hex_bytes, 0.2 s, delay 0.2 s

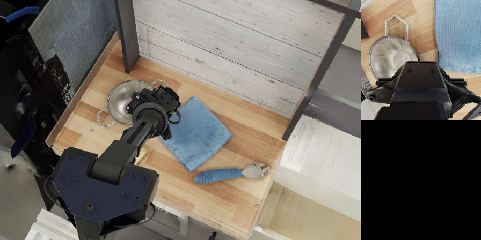R -60 824 361, -21 95 25, 62 33 -72, 26. Camera 853, 0 92 40, 100 0 0

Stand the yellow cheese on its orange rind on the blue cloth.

7E27C66F07697EF80C856
